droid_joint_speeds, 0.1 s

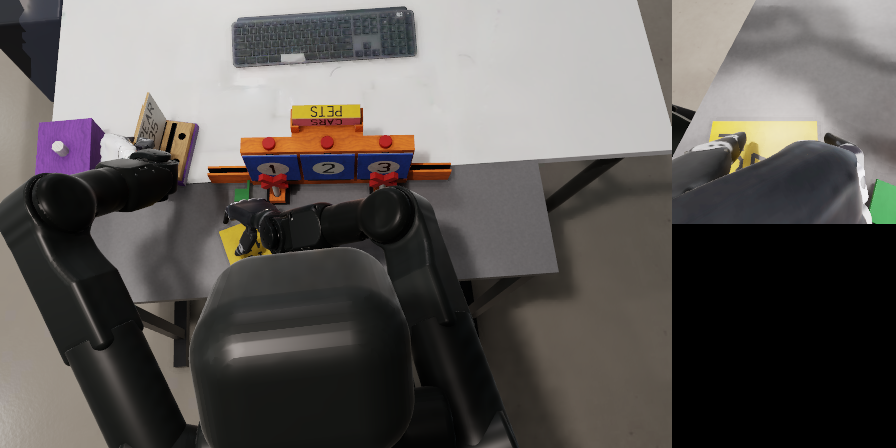R joints -86 -3 110 18 76 25 -27, 390 188 31, -32 56 -76, 92 38 -11, 66, tips -22 77 170, -24 155 176, -27 102 120, -46 104 116, -64 103 111. L joints -102 39 -139 6 -144 3 68, 555 352 147, 65 -14 -75, 13 99 -6, 4, tips -5 99 162, -4 129 171, 7 100 122, 26 105 118, 44 108 116. Camera 55 -34 1146, 31 1 -95, -2 -100 -2

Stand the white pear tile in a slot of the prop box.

[0.00, 0.00, 0.00, 0.00, 0.00, 0.00, 0.00, 0.24, 0.000, 0.000, 0.000, 0.000, 0.000, 0.000, 0.000, 0.000, 0.000, 0.000, 0.000, 0.000, 0.000, 0.000, 0.000, 0.00, 0.00, 0.00, -0.01, 0.00, -0.01, 0.01, 1.00, 0.000, 0.000, 0.000, 0.000, 0.000, 0.000, 0.000, 0.000, 0.000, 0.000, 0.000, 0.000, 0.000, 0.000, 0.000]
